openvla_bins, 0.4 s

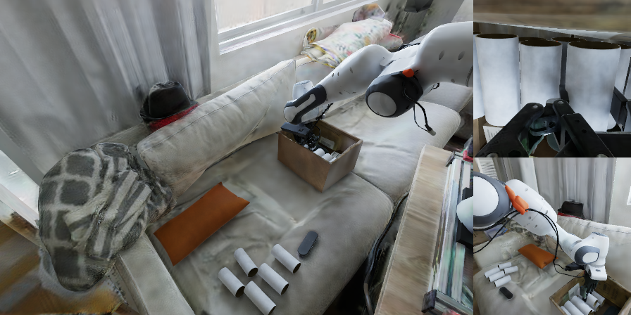R 351 -40 1156, 22 80 55, -61 -33 72, 43. Camera 1071, -6 -71 -70

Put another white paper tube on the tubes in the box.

128 127 128 129 127 128 11
